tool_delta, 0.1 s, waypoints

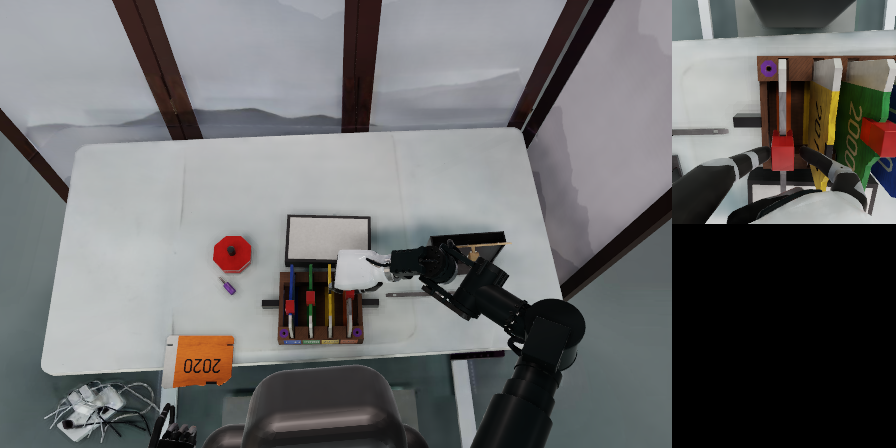R 48 1147 389, 0 100 -9, -100 0 -1, 24, tips -30 131 183, -36 172 192, -34 130 137, -57 132 135, -75 133 133. L -328 1241 163, -17 0 98, 0 100 0, 29, tips 48 127 182, 54 172 190, 48 129 136, 70 131 131, 89 132 128. Camera 1275, 2 90 43, 100 -2 0

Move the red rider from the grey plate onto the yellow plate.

R500500500500499500479t501502499i501495499 L500500500501501499505t499502499i500499500l500500500
